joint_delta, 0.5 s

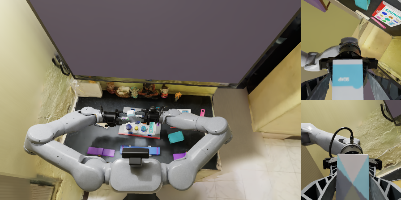R joints 15 -43 -50 -108 119 -24 51, 342 38 283, 1 99 10, 87 4 -49, 36. L joints -36 -30 70 -109 70 12 59, 336 61 269, 0 -100 -9, 87 4 -50, 49. Camera -88 -43 1285, 48 -2 -88, 1 -100 2

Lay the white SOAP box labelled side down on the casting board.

R527495483523471535497489 L449557546541532461576501
